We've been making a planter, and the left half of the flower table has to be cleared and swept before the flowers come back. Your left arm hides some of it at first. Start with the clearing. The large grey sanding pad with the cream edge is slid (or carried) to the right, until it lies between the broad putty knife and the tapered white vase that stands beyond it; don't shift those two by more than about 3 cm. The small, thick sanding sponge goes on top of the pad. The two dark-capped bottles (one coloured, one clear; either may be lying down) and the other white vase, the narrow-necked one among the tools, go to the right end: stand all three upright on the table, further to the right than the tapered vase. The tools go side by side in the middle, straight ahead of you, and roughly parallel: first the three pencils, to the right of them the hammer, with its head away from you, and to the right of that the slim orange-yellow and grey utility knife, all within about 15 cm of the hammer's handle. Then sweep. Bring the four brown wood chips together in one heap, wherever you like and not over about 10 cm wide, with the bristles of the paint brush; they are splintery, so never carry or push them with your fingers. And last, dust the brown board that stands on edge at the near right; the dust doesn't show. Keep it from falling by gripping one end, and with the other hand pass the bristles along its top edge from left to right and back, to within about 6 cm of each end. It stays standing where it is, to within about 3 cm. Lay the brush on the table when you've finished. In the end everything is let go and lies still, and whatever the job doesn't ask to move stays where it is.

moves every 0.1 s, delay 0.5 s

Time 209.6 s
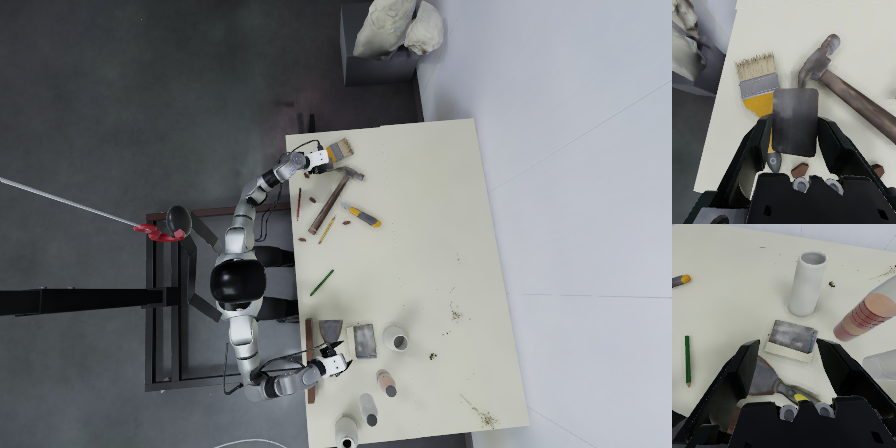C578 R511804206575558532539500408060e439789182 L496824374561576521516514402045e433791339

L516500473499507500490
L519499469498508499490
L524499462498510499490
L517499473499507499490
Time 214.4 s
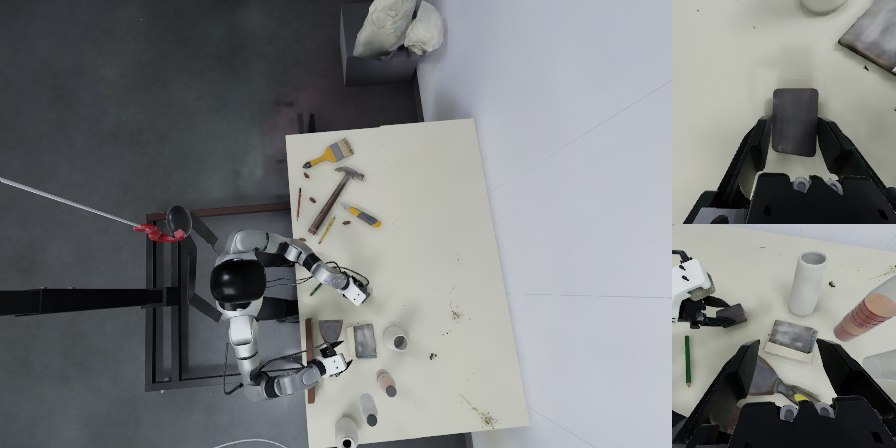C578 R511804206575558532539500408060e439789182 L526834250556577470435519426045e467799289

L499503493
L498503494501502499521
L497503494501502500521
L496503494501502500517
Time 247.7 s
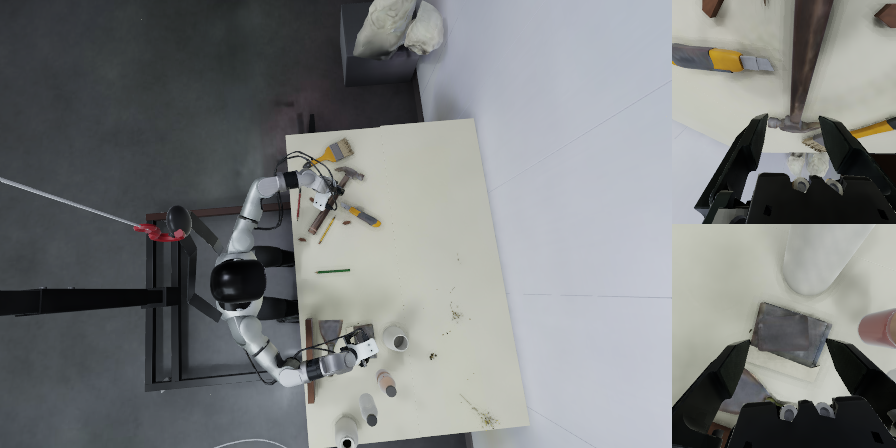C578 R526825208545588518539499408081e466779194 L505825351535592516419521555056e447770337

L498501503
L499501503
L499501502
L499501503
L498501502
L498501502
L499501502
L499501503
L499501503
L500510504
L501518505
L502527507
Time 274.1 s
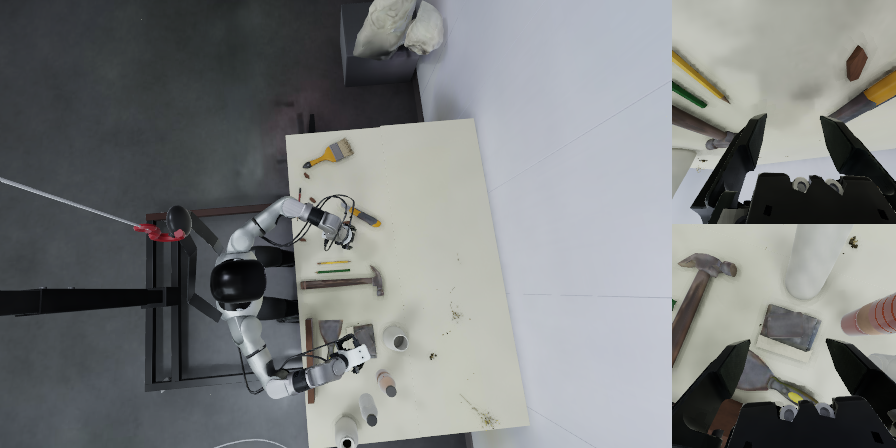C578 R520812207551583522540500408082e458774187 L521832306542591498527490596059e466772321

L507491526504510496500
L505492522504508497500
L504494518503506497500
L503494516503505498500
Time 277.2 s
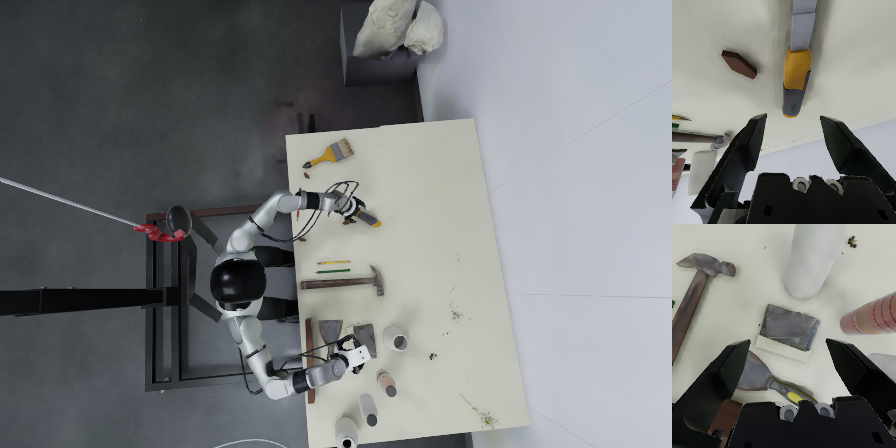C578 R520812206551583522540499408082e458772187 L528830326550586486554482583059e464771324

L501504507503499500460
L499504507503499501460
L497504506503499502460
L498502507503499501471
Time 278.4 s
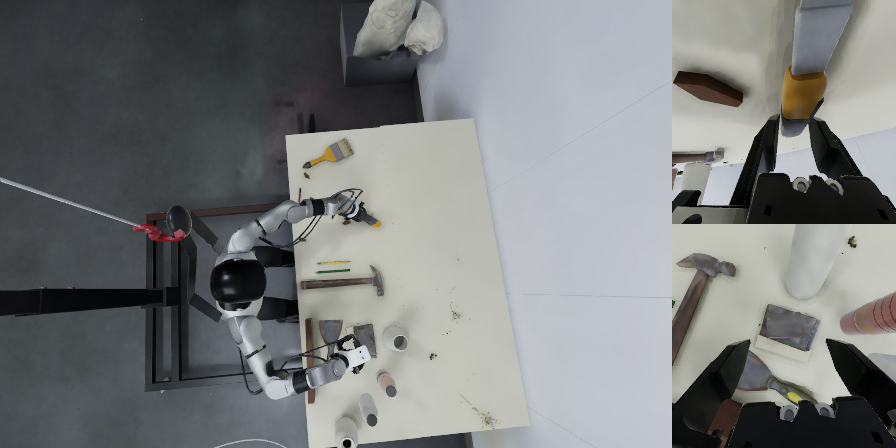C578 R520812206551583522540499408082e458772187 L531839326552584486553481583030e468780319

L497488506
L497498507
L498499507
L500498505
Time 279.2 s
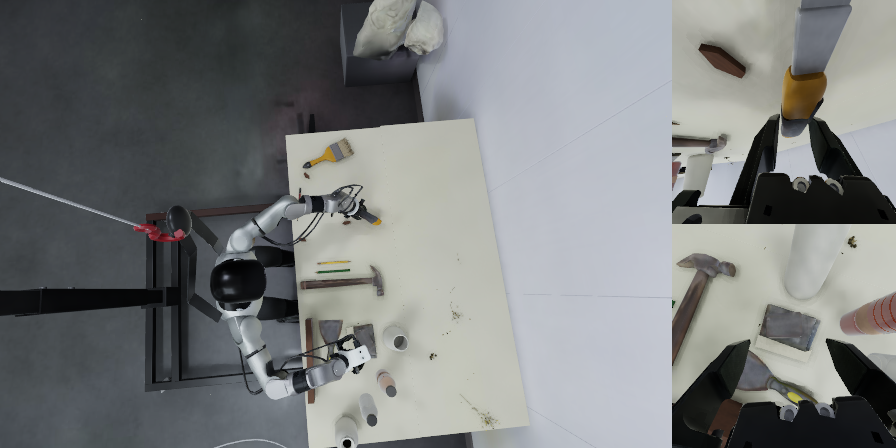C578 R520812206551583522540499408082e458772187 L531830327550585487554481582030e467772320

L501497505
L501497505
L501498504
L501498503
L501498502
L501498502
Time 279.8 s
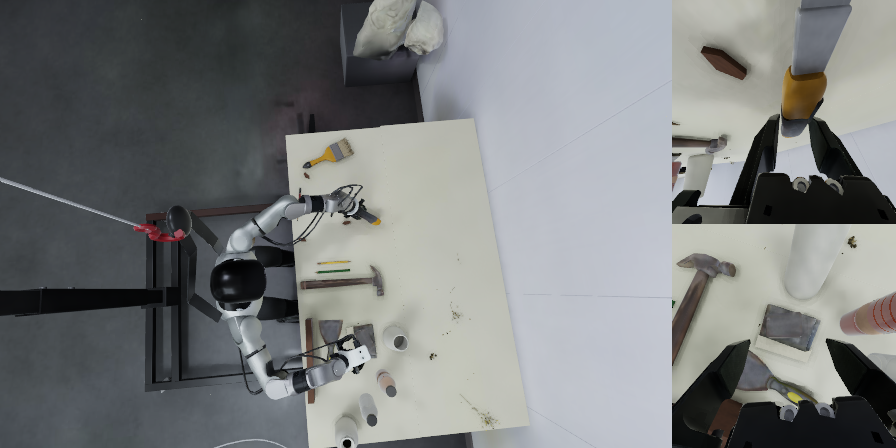C578 R520812206551583522540499408082e458772187 L530830327550586487554481582030e467772320

L501499502
L501499502
L501499502
hold
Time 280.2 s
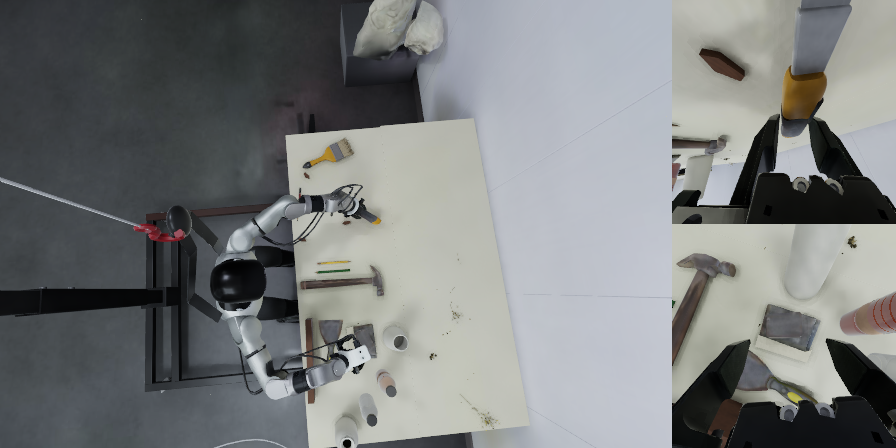C578 R520812206551583522540499408082e458772187 L530830327550586488554480582030e467772320

hold
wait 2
L503499492499498500490
L506499483499496499490
L509497472499493498490
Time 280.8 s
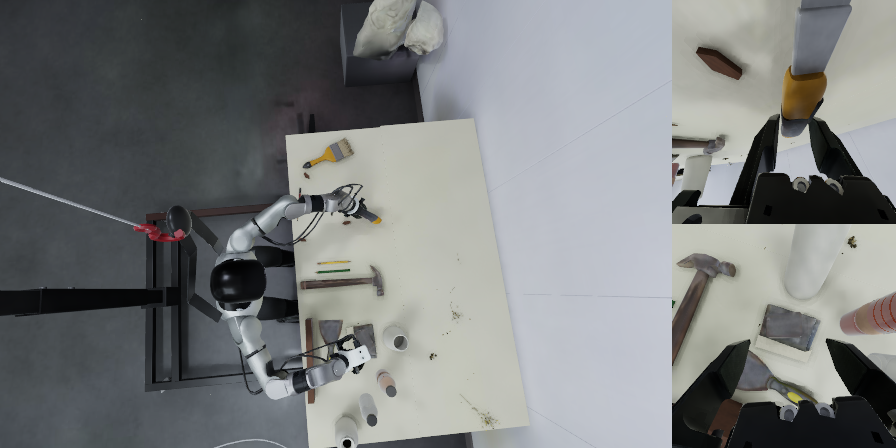C578 R520812206551583522540499408082e458772187 L531830328551585488553480582030e467772320

L510496462498493498490
L509496460497493498490
L506496460498493499490
L504496459498492499490
L502496456498493499490
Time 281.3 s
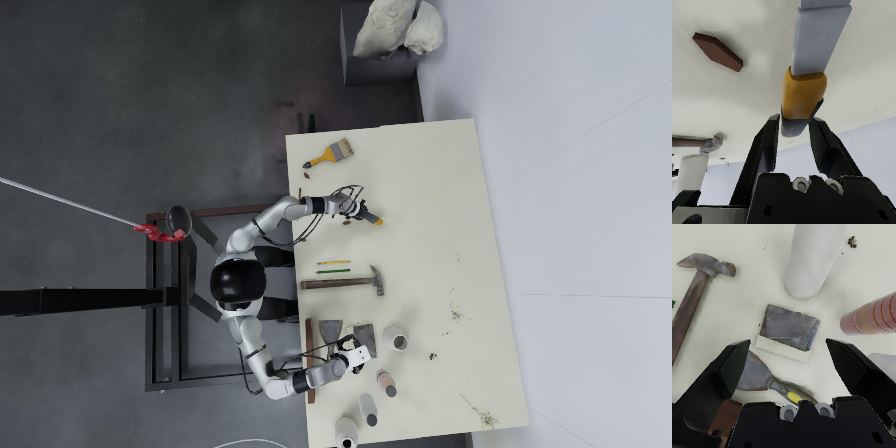C578 R520812206551583522540499408082e458772187 L532829325552585490550479584030e468771319

L501497471498495499490
L498497470498495499490
L498496465499495499490
L496495455498495499490
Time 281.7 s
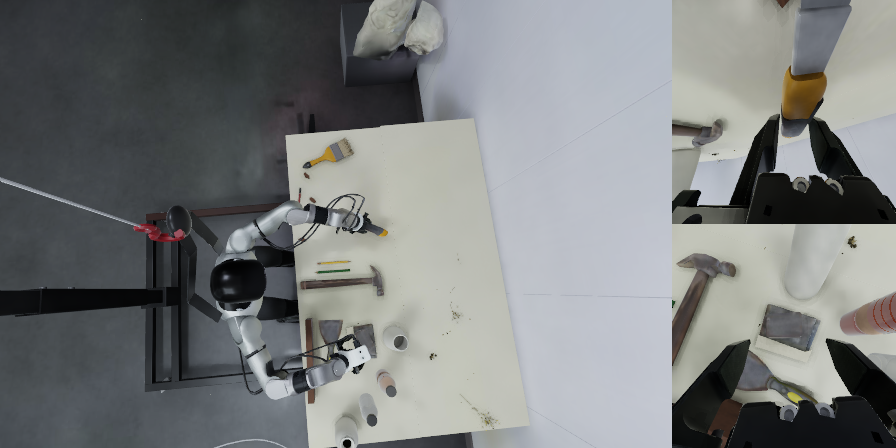C578 R520812206551583522540499408082e458772187 L536828310555583494541479588030e470769314

L497495469498496499490
L495495470498496500490
L493494465499495500490
L491493455498495500490
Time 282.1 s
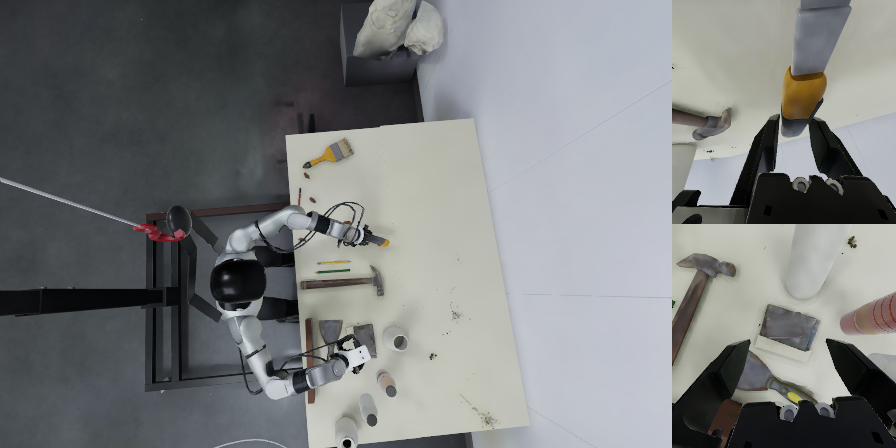C578 R520812206551583522540499408082e458772187 L536828301557582497535479591030e472769311

L493494470498496500490
L491494471498496500490
L488493467499495500490
L484492456498494500490
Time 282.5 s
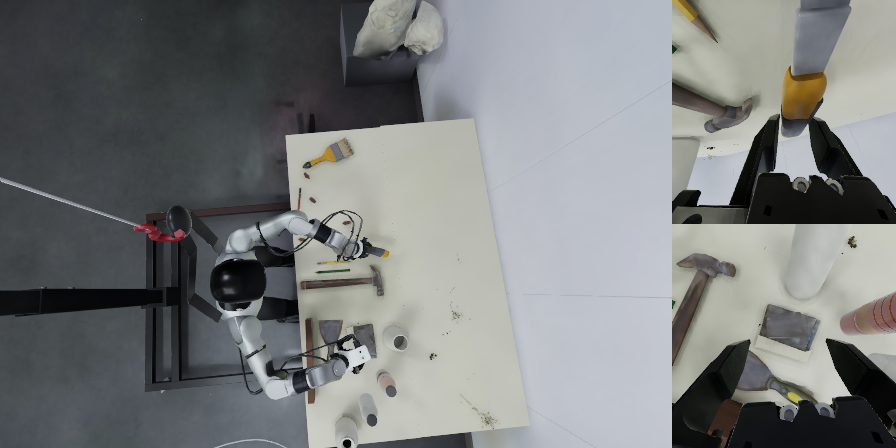C578 R520812206551583522540499408082e458772187 L535827290557582501529479593030e473769306

L489493469498496500490
L487494471498495501490
L484495469499494501490
L479495460498493502490
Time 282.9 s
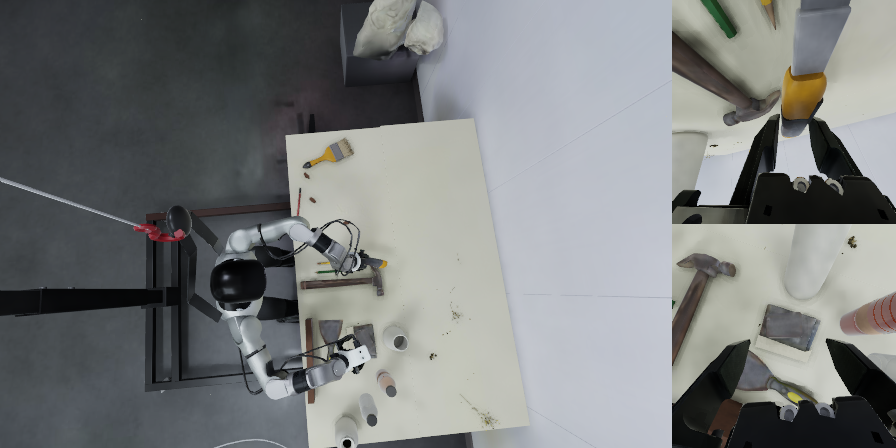C578 R520812206551583522540499408082e458772187 L532826279557582504524479595030e474769301

L486495474498495501490
L484499475499494501490
L480502474500492501490
L477504471499492502490
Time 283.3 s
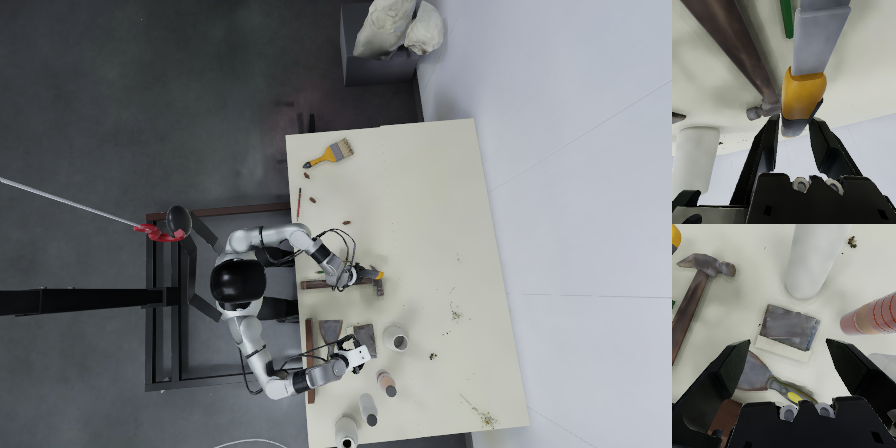C578 R520812206551583522540499408082e458772187 L526825267556582508517479596030e475770295

L478511476499490503490
L479516479499490503490
L483514484499492503490
L490513492499494502490
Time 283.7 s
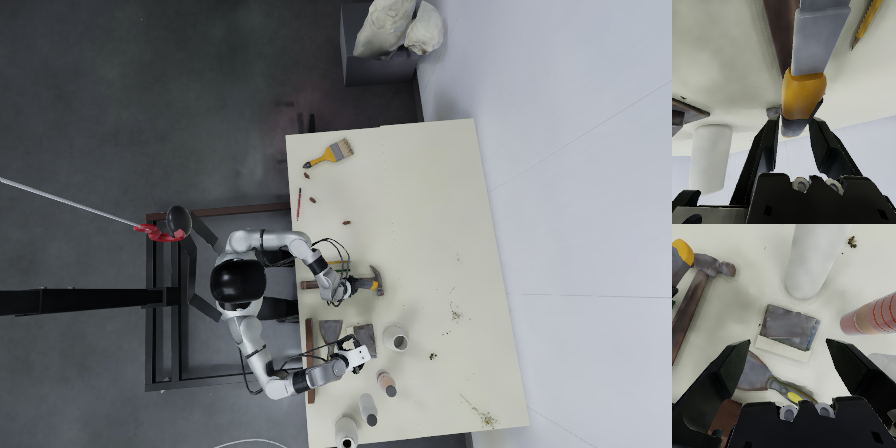C578 R520812206551583522540499408082e458772187 L521824258555583513511478597030e474771288

L492515494499496502490
L492517494499497501490
L495511497
L498509498
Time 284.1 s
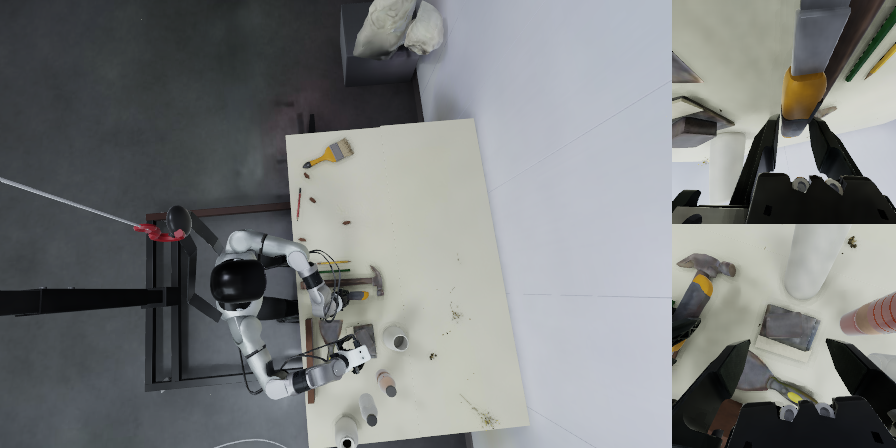C578 R520812206551583522540499408082e458772187 L513829249551584518502478597030e472775280

L499509498
L499511499
L500510499
L500507499
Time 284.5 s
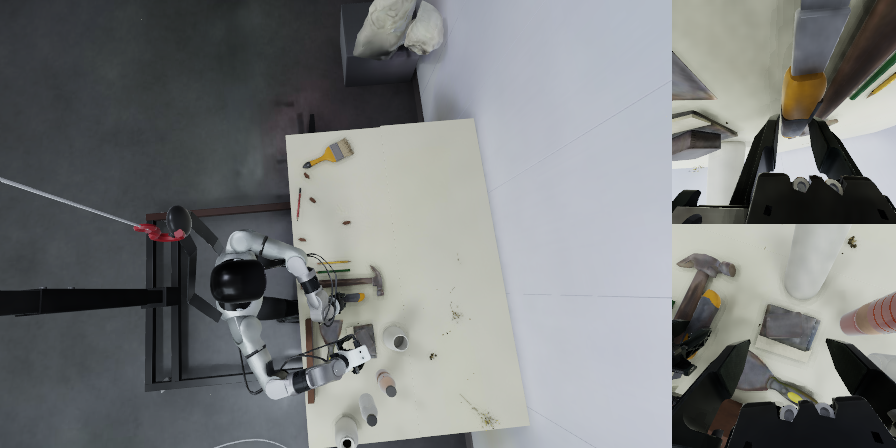C578 R520812206551583522540499408082e458772187 L510834247548585520496479598030e471779277

L499506499
L498508499
L498508498
L499505498500502500517
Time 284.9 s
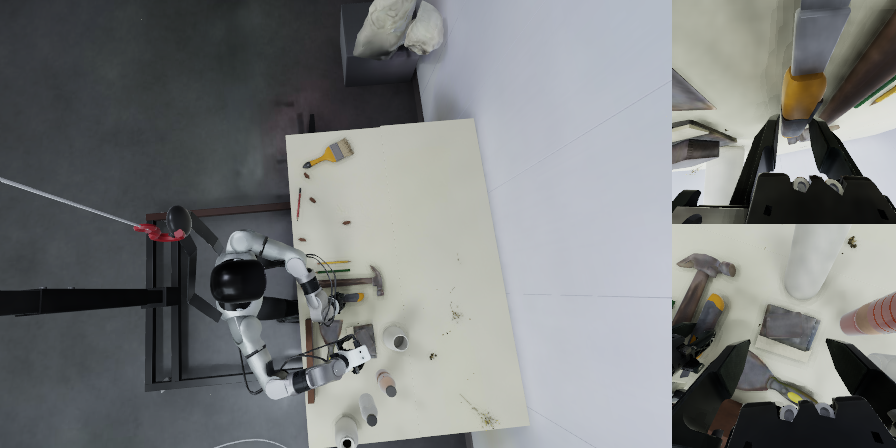C578 R520812206551583522540499408082e458772187 L510837247549585520495479598030e470780276

L498504499500502501517
L497504499500502502514
L495505498500502502500
L494506498500502502500
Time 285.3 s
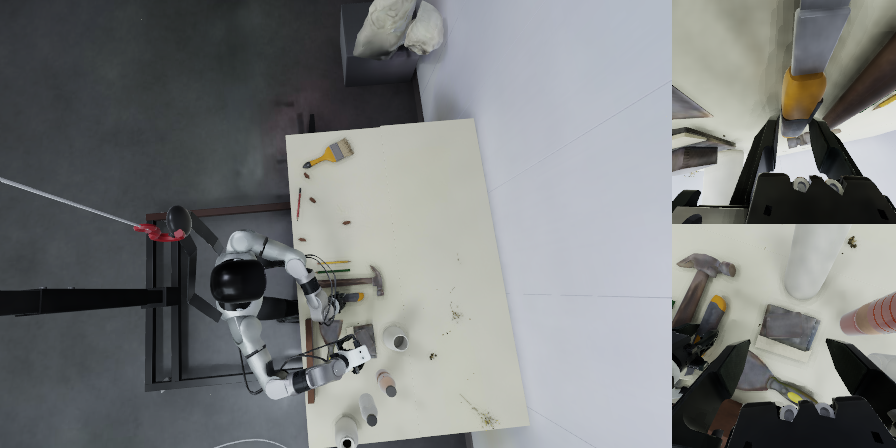C578 R520812206551583522540499408082e458772187 L511839247549585521495479598030e470782276

L494506498
L494506498500502502500
L495505498
L495505498
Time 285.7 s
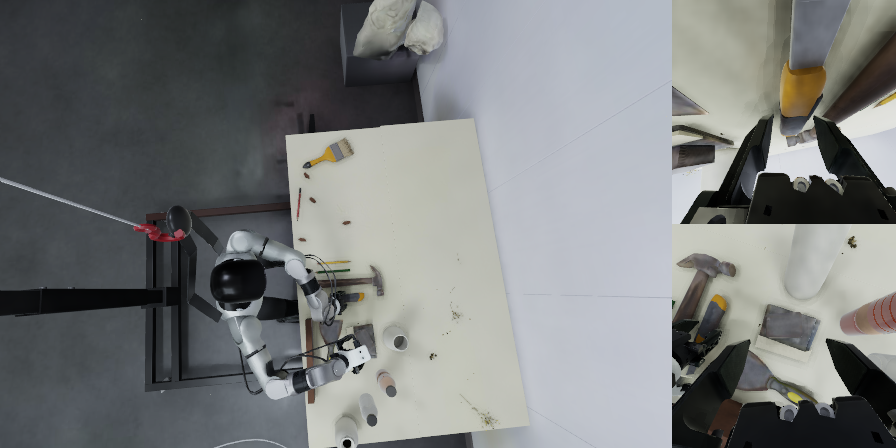C578 R520812206551583522540499408082e458772187 L512838248550584521494479598044e470782275

L495506498501502502500
L494506498501502502500
L494506498500502503500
L494506498500503503500
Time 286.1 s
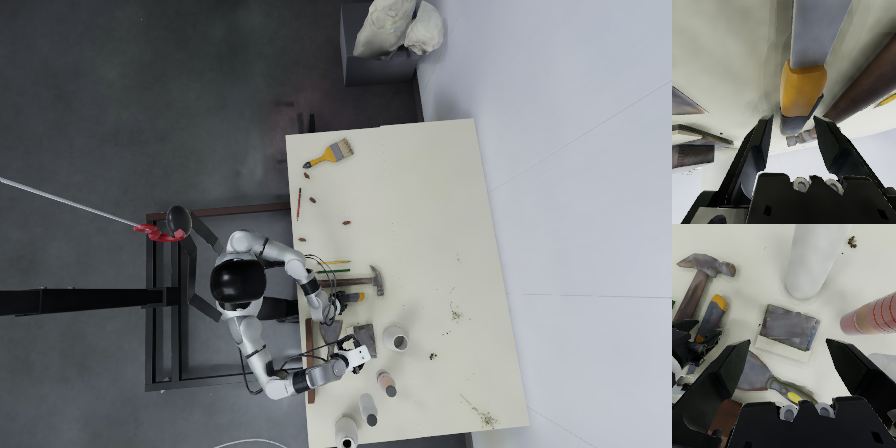C578 R520812206551583522540499408082e458772187 L512838247550584521494479598044e470782275

L494506498500503503500
L494505498500503502500
L494505498500502502500
L494506498500502503500
L495505499
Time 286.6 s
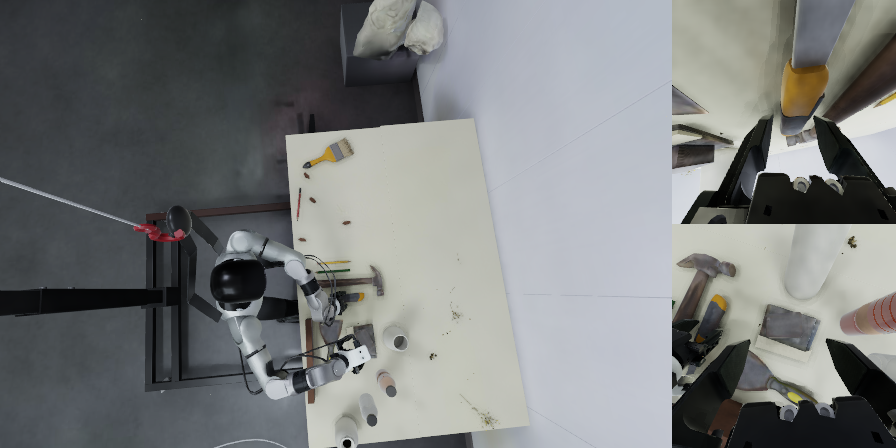C578 R520812206551583522540499408082e458772187 L512838247550584522494479598044e469782275

L494506498500502503500
L494506498500502502500
L494505498500502502500
L492497497500502502500
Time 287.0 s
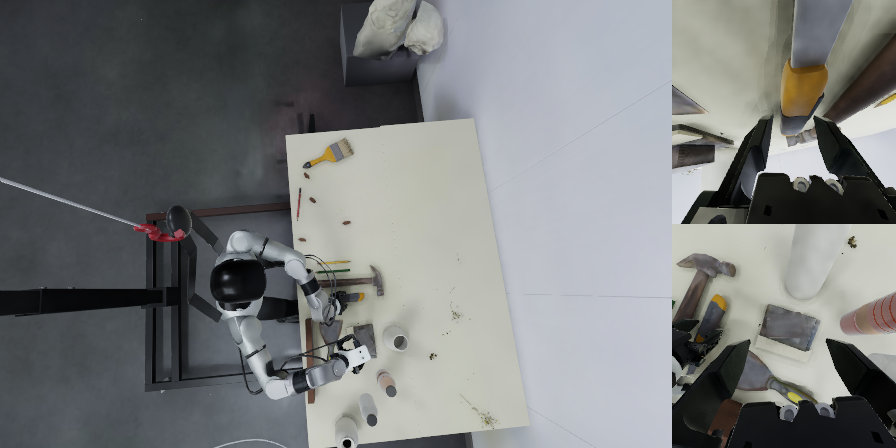C578 R520812206551583522540499408082e458772187 L512838247550584521494479598044e469782275

L491489497500502502500
L490475501499499503500
L490466505497496504500
L491474517496491506494
L492487525495489507494
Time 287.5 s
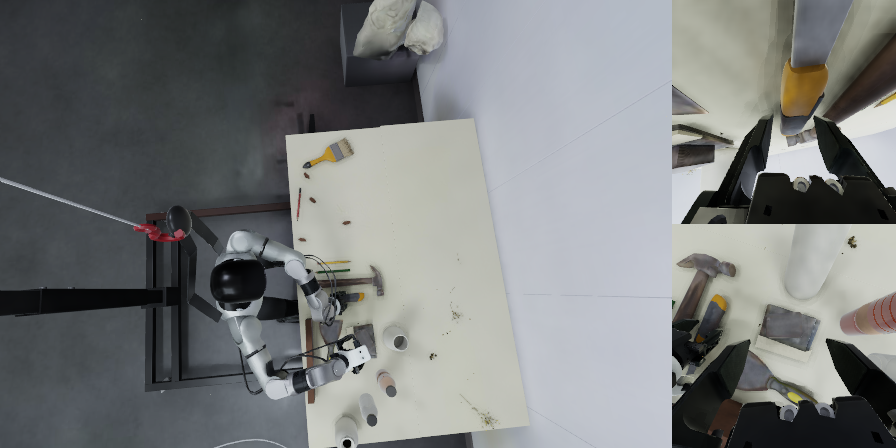C578 R520812206551583522540499408082e458772187 L512838248550584521494479598044e470781275

L493496523495490506495
L494500525495490505500e504491524
L494502529496489505500e502490525
L494503532496489505500
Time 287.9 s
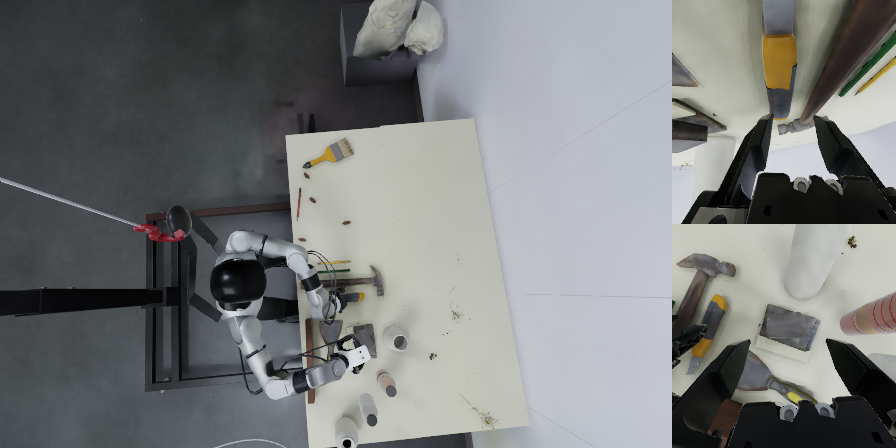C578 R520812206551583522540499408082e458772187 L511829251548585524489479597044e472776280

L492505533496489505500
L490505533496489505500
L490506534497489505500
L488505533497489504500e495493526
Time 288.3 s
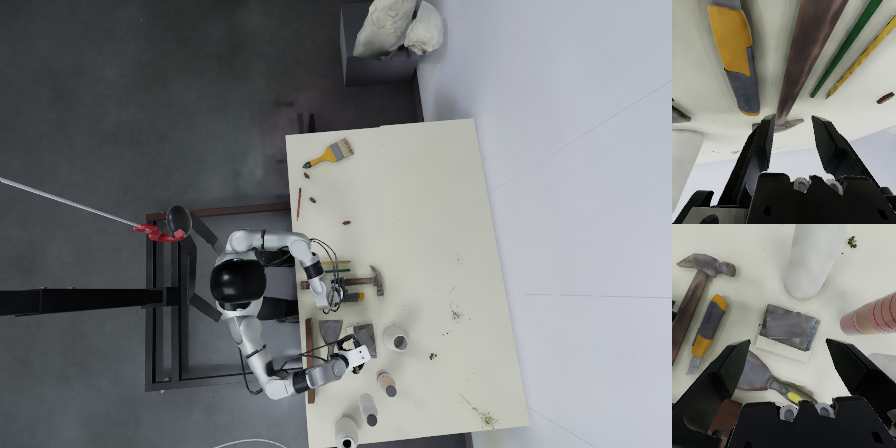C578 R520812206551583522540499408082e458772187 L511827264538588528473482595039e474773291

L487505533497489504500e493491525
L485505533497488504500
L484506532497488503500
L483505532497488503500
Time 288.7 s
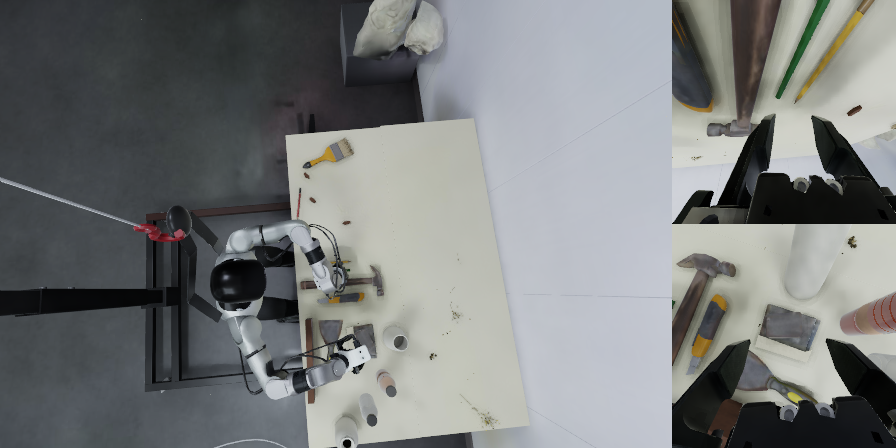C578 R520812206551583522540499408082e458772187 L510828277531590530459484590039e474771301

L482505530498489503500
L480504529498488503500
L479503530498487502500
L479502527498488503500e485493519
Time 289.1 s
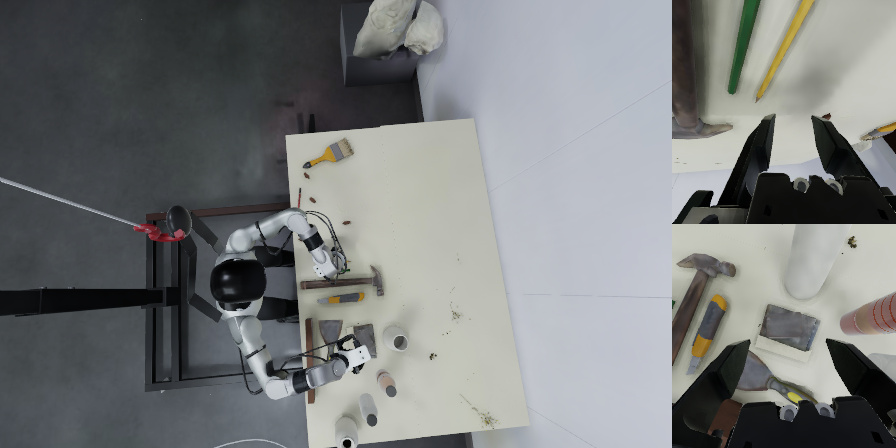C578 R520812206551583522540499408082e458772187 L506829293521592533442484580039e471769312

L477502526498489503500e484492517
L475502526499488503500
L475502524499488502500
L475501523499488502500
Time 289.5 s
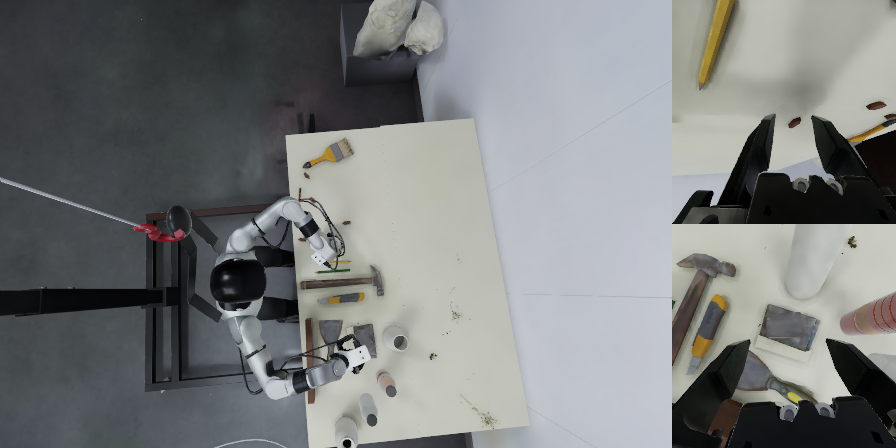C578 R520812206551583522540499408082e458772187 L501830305514593535430484570039e467768320

L473501524499487502500
L474501520499489502500
L472500519499488502500
L469500520500487502500
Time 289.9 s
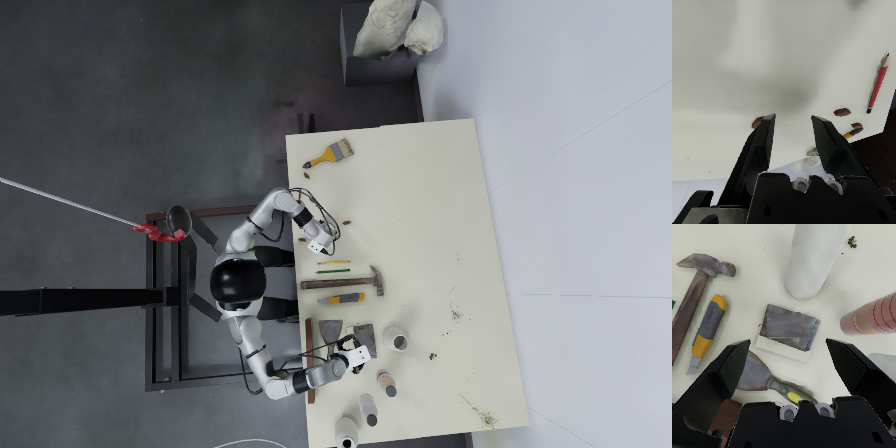C578 R520812206551583522540499408082e458772187 L493830318504593537418482554039e460766328

L472500518500488502500
L475500514500490502500
L477499512500492502500
L479499510500493502500
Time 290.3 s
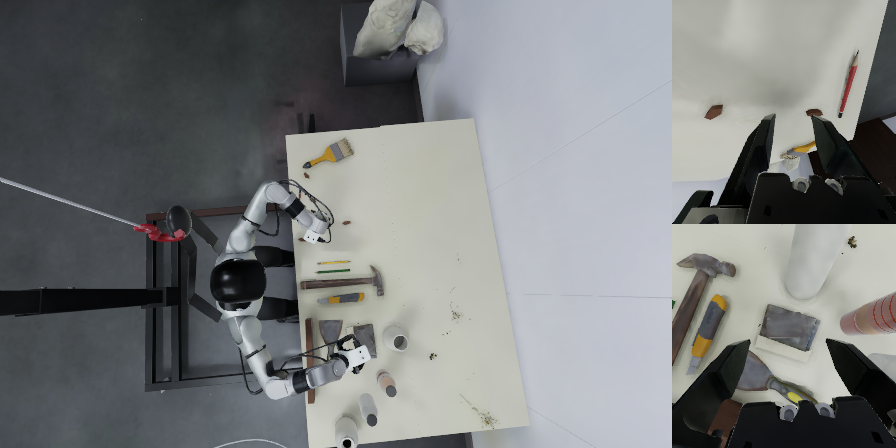C578 R520812206551583522540499408082e458772187 L486829327498593537410482541039e453765333

L483500507501495502500
L487500505501496502500
L489500505501497501500
L491499504501498501500
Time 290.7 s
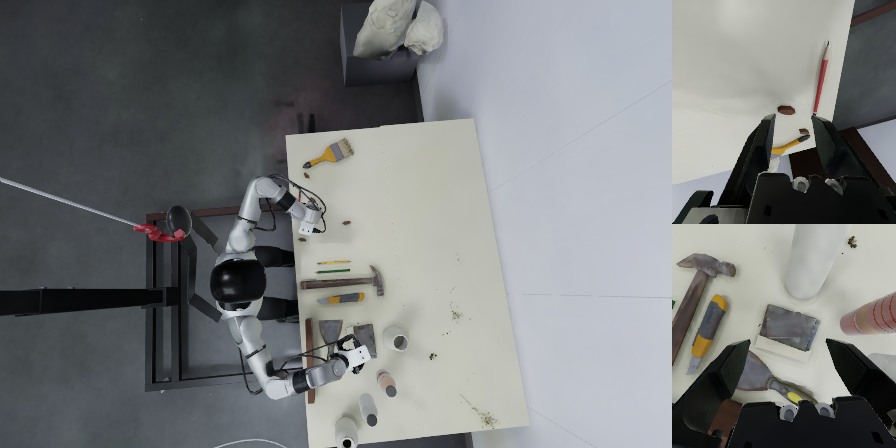C578 R520812206551583522540499408082e458772187 L476829335490593536404481522039e445764337

L492499503500499500500
L492500503500499501500
L493499503501499500500
L494500502501500501500
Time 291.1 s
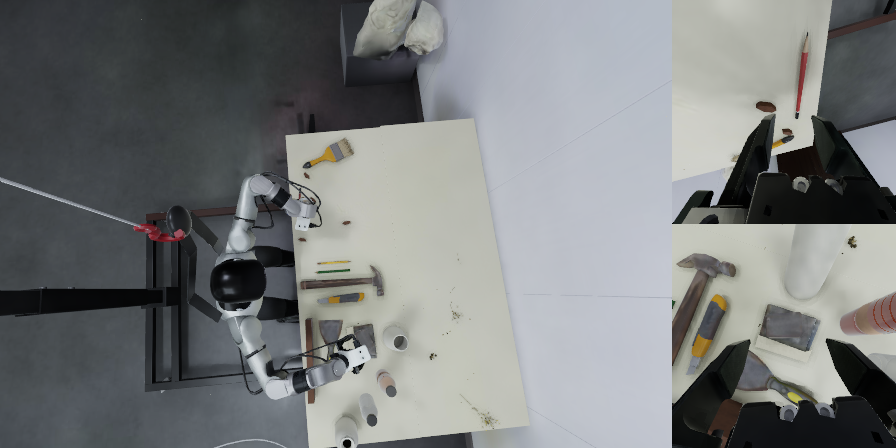C578 R520812206551583522540499408082e458772187 L471828338486592536403479514039e441764338

L496500501
L498500499
L499500498
hold
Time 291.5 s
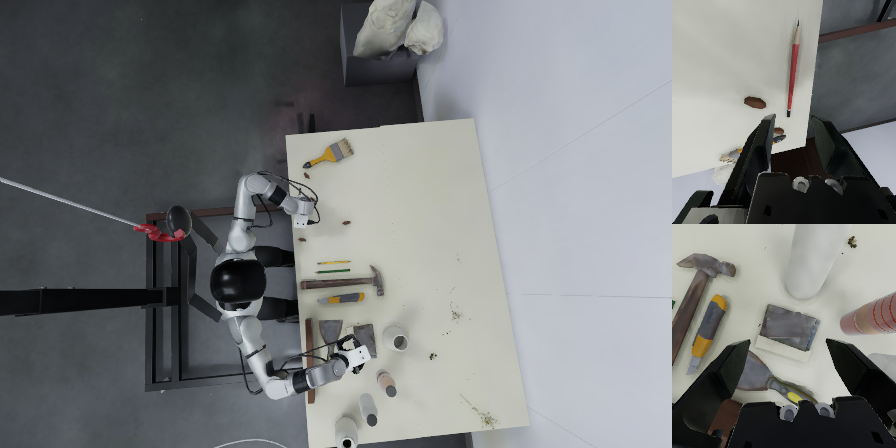C578 R520812206551583522540499408082e458772187 L468828340484592535403479509039e438763339

hold
hold
hold
hold
